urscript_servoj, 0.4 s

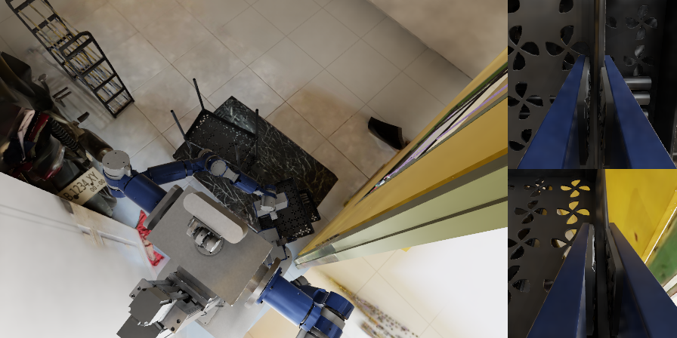R joints -96 106 24 -45 -66 86 127, 238 -190 62, 67 -48 -56, -59 -81 0, 4. L joints 22 120 58 -42 -127 39 63, 275 -40 64, -11 -14 -98, -81 58 0, 4. Camera -4 -144 1664, 25 18 -95, 58 -81 0
servoj([-1.6738, 1.8462, 0.4273, -0.7871, -1.1494, 1.5093, 2.2174]) # right
rq_move(243) # right
servoj([0.3887, 2.0881, 1.0201, -0.7376, -2.2179, 0.6886, 1.0990]) # left
rq_move(243) # left

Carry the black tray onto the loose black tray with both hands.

servoj([-1.6705, 1.8563, 0.4337, -0.7540, -1.1541, 1.4973, 2.2316]) # right
rq_move(255) # right
servoj([0.4119, 2.0934, 1.0232, -0.7079, -2.2178, 0.6955, 1.1111]) # left
rq_move(255) # left
